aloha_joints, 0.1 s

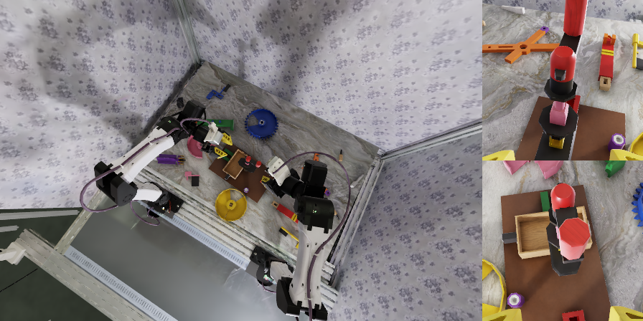R joints 20 92 102 -70 -36 -46, 307 -83 291, 16 68 -71, 97 -24 -1, 40. L joints -9 89 74 -43 67 52, 320 107 251, 9 -94 -33, -99 -12 8, 42. Camera 168 -44 942, 20 11 -97, 50 -87 0
[-0.158, 1.558, 1.288, -0.744, 1.169, 0.900, 0.46, 0.357, 1.609, 1.776, -1.226, -0.624, -0.805, 0.43]

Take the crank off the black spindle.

[-0.183, 1.631, 1.340, -0.733, 1.244, 0.982, 0.45, 0.361, 1.616, 1.784, -1.226, -0.620, -0.805, 0.43]
